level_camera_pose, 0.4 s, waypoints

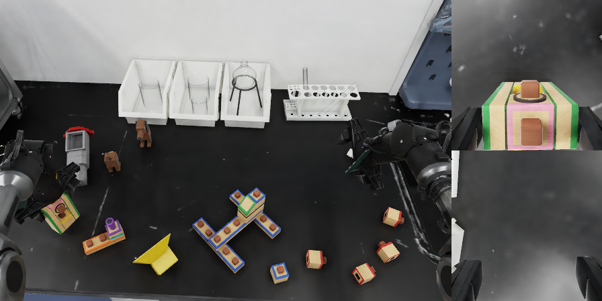R 297 613 499, -18 84 51, 33 54 -77, 65. L -399 659 397, -24 96 13, 51 1 86, 63. Camera 766, 0 76 65, 100 0 0
R574653375482584551533554423065 L400665349476596513551501586063

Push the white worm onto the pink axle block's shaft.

R586661385483582555479551417064 L400665349476596513551501586022
